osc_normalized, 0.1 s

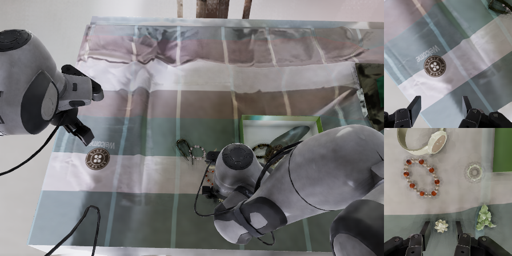R 331 -98 16, 1 0 -100, 0 -100 0, 40. L 427 308 255, 0 0 -100, -58 -82 0, 63. Camera 69 -7 964, 48 1 -88, 3 -100 0

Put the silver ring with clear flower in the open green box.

[0.000, 0.002, -0.005, 0.000, 0.000, 0.000, 0.10, 0.000, 0.000, 0.000, 0.000, 0.000, 0.000, -0.41]
